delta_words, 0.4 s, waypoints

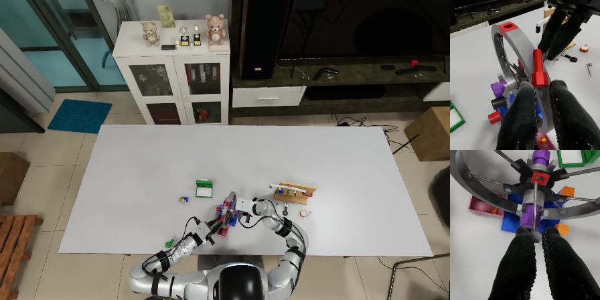R 74 1013 263, -57 80 16, 18 -6 98, 9. L -23 986 210, 75 17 64, 65 0 -76, 12. Camera 1169, 0 87 49, 100 0 0

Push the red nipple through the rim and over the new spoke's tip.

R left 15 up 6 away 3 tipaway 3 ccw 1 tipleft 7 close 9 L right 0 tipleft 1 close 12
